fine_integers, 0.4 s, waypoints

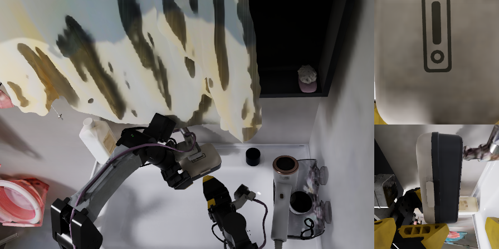R 311 -70 181, 87 49 -1, -1 0 -100, 82. L 365 15 180, 18 -34 -92, -87 -49 1, 85. Camera -100 -189 1035, 59 19 -79, 11 -98 -16
31121,-6977,18095,-14178,8248,-8186,8157,36508,1542,18007,24952,-14544,4976,8504

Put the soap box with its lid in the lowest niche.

34962,-6154,17906,-14283,8330,-8164,8242,36533,1529,18058,24948,-14545,4999,7490
